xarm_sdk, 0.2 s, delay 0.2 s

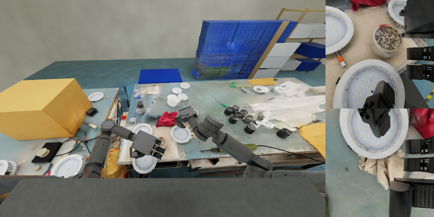R 522 -160 94, -15 -11 -98, -91 39 9, 37, tips -59 -66 136, -67 -111 133, -42 -127 131, -6 -90 64. L 311 71 95, 14 9 -99, 8 -99 -8, 36, tips -58 86 125, -61 127 121, -39 154 127, -11 105 32. Base. Camera 57 1 714, 71 0 -71, 0 -100 0
right.set_servo_cartesian([521.7, -160.5, 94.5, 174.7, -9.3, -112.4])
right.set_gripper_position(256)
right.move_thumb(-59.3, -66.3, 136.5)
right.move_index(-66.9, -110.6, 132.8)
right.move_middle(-42.4, -127.0, 131.0)
right.move_ring(-5.6, -89.9, 63.9)
left.set_servo_cartesian([311.4, 70.6, 95.1, -175.2, -8.4, 3.7])
left.set_gripper_position(237)
left.move_thumb(-57.7, 86.3, 125.3)
left.move_index(-61.1, 126.9, 120.7)
left.move_middle(-39.0, 153.9, 127.3)
left.move_ring(-11.1, 104.9, 32.5)
base.move(0.0, 0.0, 0.0)

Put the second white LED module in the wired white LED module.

right.set_servo_cartesian([521.8, -161.3, 89.0, 174.7, -9.4, -112.5])
right.set_gripper_position(266)
right.move_thumb(-59.4, -66.9, 136.1)
right.move_index(-66.7, -110.3, 132.5)
right.move_middle(-42.2, -126.6, 130.7)
left.set_servo_cartesian([312.2, 71.2, 89.8, -175.2, -8.6, 3.8])
left.set_gripper_position(251)
left.move_thumb(-57.5, 86.5, 125.0)
left.move_index(-60.9, 126.2, 120.4)
left.move_middle(-38.7, 153.2, 127.1)
left.move_ring(-11.1, 104.9, 32.3)
base.move(-0.3, 0.1, 0.0)
